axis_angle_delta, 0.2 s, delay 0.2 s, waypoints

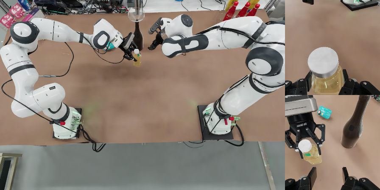R 418 -84 252, 29 41 -86, 82 -57 0, 56. L 401 21 143, -29 -67 -68, -92 39 1, 58. Camera -304 -4 1158, 37 -1 -93, -3 -100 -1

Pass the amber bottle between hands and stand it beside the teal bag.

right position: 1.7 -6.5 1.2; rotation: 0.10 -0.07 -0.99 4.6; gripper: 5.6
left position: 0.7 1.6 -0.9; rotation: -0.25 -0.11 0.96 2.0; gripper: 1.8
